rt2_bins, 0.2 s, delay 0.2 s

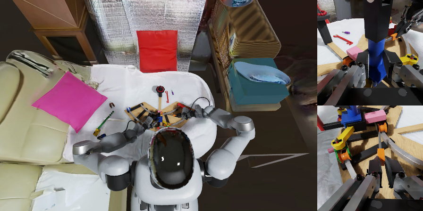R 506 -119 106, 16 83 -54, 96 -25 -10, 11. L 478 29 141, 62 -73 -28, -76 -65 3, 24. Camera -80 34 1396, 47 -1 -88, -2 -100 -1

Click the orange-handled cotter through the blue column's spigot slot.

0 122 133 125 128 128 134 255 128 128 128 128 128 128 255
